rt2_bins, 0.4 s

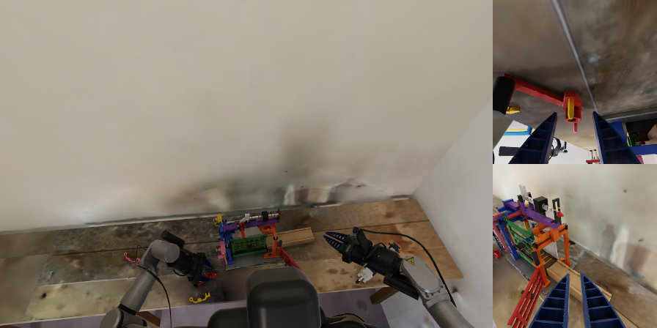R 329 -280 270, 67 67 -32, 70 -71 0, 12. L 313 203 31, -9 -52 -85, 97 -24 5, 41. Camera -65 41 1203, 65 -4 -76, -9 -100 -3

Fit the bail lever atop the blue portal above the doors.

0 128 128 128 128 128 128 226 128 129 128 128 128 128 255
